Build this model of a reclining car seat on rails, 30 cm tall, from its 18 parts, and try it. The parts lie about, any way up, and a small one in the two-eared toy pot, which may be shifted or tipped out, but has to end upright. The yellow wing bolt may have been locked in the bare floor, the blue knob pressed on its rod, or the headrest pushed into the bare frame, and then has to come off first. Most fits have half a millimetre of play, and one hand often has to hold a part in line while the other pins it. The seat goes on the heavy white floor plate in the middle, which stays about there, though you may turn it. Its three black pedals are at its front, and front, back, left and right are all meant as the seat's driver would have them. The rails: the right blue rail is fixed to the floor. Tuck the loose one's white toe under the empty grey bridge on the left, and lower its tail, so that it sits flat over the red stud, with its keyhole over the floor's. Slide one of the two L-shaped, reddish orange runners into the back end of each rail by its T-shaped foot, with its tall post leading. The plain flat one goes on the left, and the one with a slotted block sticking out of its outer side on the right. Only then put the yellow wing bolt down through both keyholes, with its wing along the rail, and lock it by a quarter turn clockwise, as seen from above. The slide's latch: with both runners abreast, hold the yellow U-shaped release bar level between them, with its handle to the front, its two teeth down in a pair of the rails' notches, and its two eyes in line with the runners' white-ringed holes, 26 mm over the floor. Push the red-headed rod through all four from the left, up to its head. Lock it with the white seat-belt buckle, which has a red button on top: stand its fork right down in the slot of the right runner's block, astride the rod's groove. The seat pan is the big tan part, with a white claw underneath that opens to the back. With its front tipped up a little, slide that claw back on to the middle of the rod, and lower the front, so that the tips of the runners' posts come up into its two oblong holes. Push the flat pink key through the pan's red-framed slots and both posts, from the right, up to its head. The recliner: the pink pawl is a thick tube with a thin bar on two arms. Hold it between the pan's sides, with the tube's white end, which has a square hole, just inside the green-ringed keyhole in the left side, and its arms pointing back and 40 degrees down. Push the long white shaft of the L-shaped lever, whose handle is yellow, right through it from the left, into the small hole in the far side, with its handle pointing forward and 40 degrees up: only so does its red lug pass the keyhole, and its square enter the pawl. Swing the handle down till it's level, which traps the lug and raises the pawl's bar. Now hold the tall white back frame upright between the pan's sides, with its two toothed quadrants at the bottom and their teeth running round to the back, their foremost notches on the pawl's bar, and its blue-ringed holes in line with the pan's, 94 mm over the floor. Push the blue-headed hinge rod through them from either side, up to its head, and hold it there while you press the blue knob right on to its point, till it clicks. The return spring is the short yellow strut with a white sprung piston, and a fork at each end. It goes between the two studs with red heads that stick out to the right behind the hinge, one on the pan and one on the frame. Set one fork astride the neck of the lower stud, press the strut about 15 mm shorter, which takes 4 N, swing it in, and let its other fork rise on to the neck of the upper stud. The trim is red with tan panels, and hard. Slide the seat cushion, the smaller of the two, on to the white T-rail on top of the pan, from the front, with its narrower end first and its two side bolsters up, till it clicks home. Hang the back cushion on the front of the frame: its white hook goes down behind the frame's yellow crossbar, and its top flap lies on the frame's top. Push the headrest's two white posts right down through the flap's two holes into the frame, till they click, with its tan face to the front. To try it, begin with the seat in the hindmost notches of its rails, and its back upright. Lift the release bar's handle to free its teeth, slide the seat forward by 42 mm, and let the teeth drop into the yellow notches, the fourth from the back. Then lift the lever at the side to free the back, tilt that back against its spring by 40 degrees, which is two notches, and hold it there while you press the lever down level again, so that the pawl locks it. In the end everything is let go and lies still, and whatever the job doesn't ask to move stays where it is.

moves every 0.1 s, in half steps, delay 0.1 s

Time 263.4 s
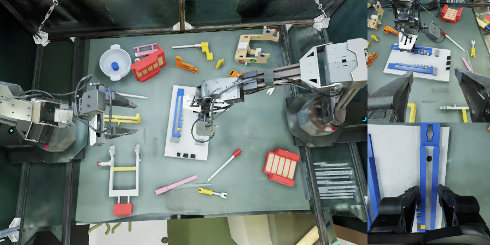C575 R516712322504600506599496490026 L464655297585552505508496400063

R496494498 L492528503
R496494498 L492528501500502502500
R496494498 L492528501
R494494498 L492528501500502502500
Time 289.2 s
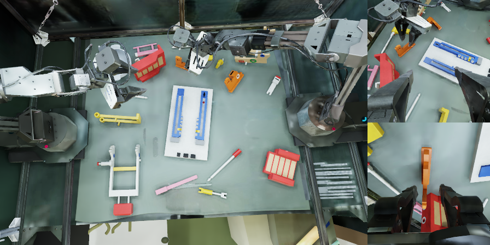C575 R499705366455588516468500405032 L465659328576557531541496409063

R500498508 L504490500
R498498506 L502490502
R498498506 L502490502
R498498506 L502488502
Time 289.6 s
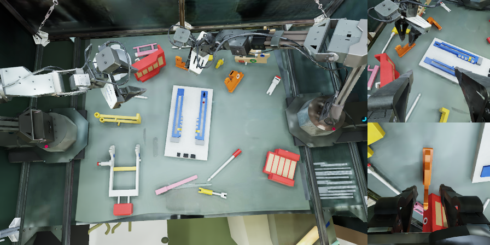C575 R499705367454588516467500406032 L465659328576557531541496409063

R498498504 L502490500
R498498506 L502488502
R498496506 L502490502
R498498504 L502490500
R498498504 L502490502
R498498506 L502488502
R498498504 L502490502
R498498506 L502488502
R498496506 L502488502
R498498506 L502488502
R498498506 L502488502
R498498506 L502490502
R498498506 L502490502
R498496506 L502490502
R498496504 L502488502
R498498504 L502490502
R498496502 L502488502
R498496502 L502488502
R498496502 L502488502
L504488500
R498496502 L502490502
R498496502 L502492502
L502492502
L502494500
L502492502
L502492500
L502494500
L500496500
L502494500
L502494500
L500494500
L500494500
L502496500
L500494500
L500494500
L502494500
R496508502500502500500 L502494500
R492516507 L502496500
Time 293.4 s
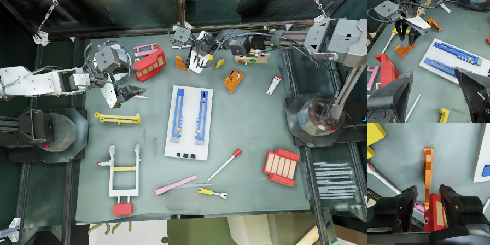C575 R499705367454587516466500406032 L465659328576557531541496409063

R488526507500502500500 L502492500
R488530507500504500500 L502492502
R488528507 L502496500
R490522503 L502492500
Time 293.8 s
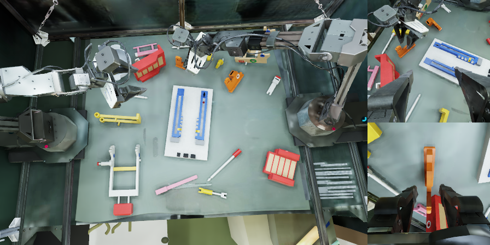C575 R497709369454587517464499407032 L465659328576557531541496409063

R492520501 L502492500
R492520501 L502496500
R490520499 L502496500
R492518501 L502492500
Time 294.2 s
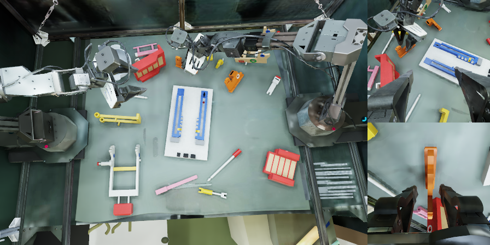C575 R496712370454587517463499407032 L465659328576557531541496409063

R492516500 L502494500
R494510500 L500494500
R498508498 L502496500
R498506498 L502492500
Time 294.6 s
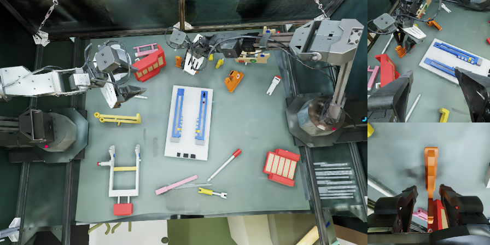C575 R495713370454587517463499407032 L465658328576557531541496409063

R498506498 L502494500
R498506498 L502496500
R498506496 L500494500
R498504496 L502496500
R498504498 L502494500
L502492500
L502496500
L502494500
L502494500
L502494500
L502494500
L502492500
L502494500
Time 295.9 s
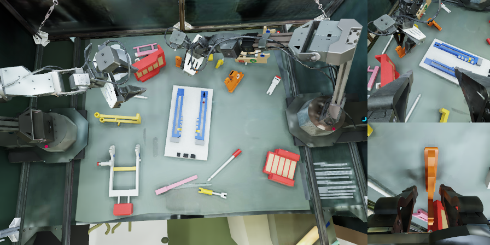C575 R495713370454587517463499407032 L466658328576556531541496409063

L500496500
hold
L500496500
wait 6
R500500498500500500468
R500500498500502500468
R502502500500500500482
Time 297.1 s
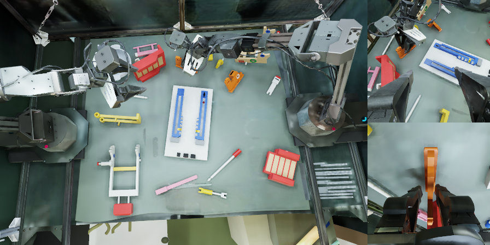C575 R495713370454587518464500407007 L466658328577556532541496409063

R502502498500502500493
R500500498500502500493
R502500498500500500493
hold
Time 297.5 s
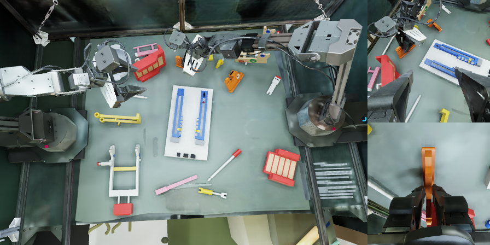C575 R495713370454587518464500407008 L466658328577556532541496409063

hold
hold
hold
hold
hold
R504502500
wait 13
R500488502
R498478500
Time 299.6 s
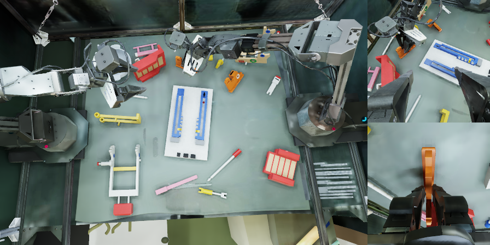C575 R495713369455587518464500407008 L466658328577556532541496409063

R500460500500496498493
R498442500502492498493
R498440500504482494493
R498446500506474492493
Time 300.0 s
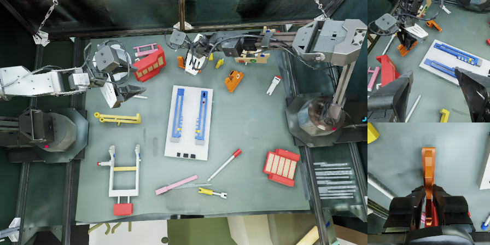C575 R498709368459590514469501405008 L466658328577556532541496409063

R500458496505468490493
R502462496505466490493
R506464496503464490493
R506464494503464490493
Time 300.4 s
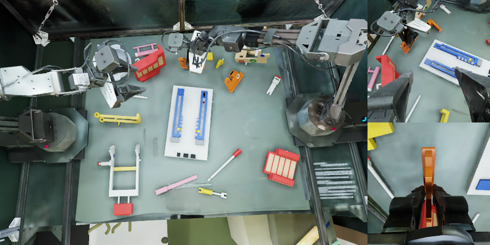C575 R501706365466594507492505400008 L466658328577556532541496409063

R506462492500464492493
R505462490500462494493
R505462488498462496493
R505458488498462496493
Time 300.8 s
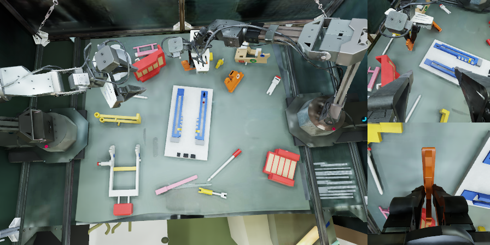C575 R504703362473596498518503402008 L466658328577556532541496409063

R505458488496462498493
R505458488496462500493
R505456488496462502493
R505456486496460502493
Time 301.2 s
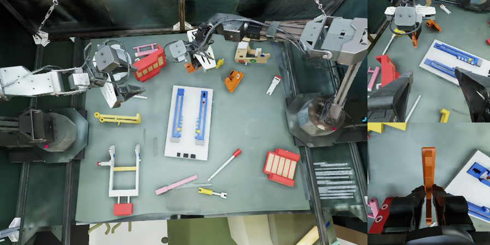C575 R507699359478597489542499409008 L466658328577556532541496409063

R505458484494460502493
R505454484494460504493
R505454484494462504493
R507454484494462506493
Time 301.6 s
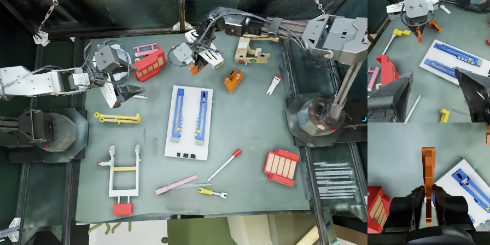C575 R510694355484597479564494423008 L466658328577556532541496409063

R507454482492462505493
R507452482492460507493
R509460483492460507493
R507464484491462509493
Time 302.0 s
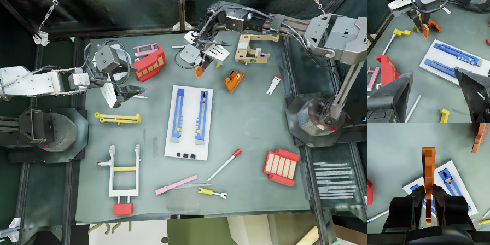C575 R513689351490595471582491443008 L466658328577556532541496409063

R505486484489462511493
R505508484487462511493
R505532484487462511493
R509556481485464509493
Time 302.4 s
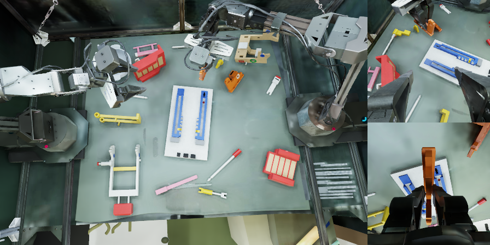C575 R514689348492592463594495466008 L466658328577556532541496409063

R511566479484468507493
R511562483486474505493
R511550487488482503493
R507542490492488501493
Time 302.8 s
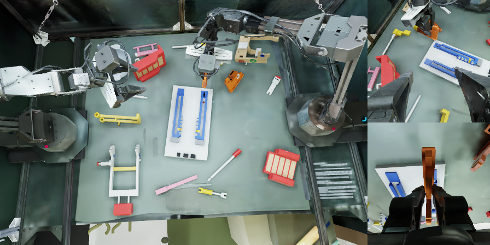C575 R516698345495589455599498485008 L466658328577556532541496409063

R504536494494494502493
R502534496494496500493
R502530496
R502528496496498500493
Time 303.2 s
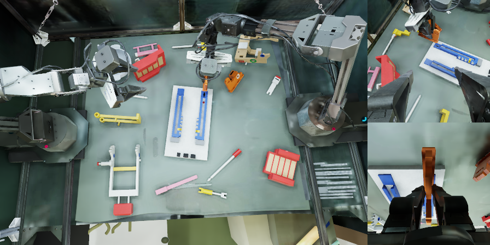C575 R517703345496588453599498488008 L466658328577556532541496409063

R502522498
R500520498
R500522498
R502524498
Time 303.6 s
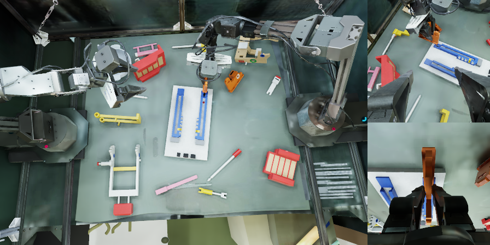C575 R517705344496588453599499489008 L466658328577556532541496409063

R502520498
R502514498
R500512498
R500510500
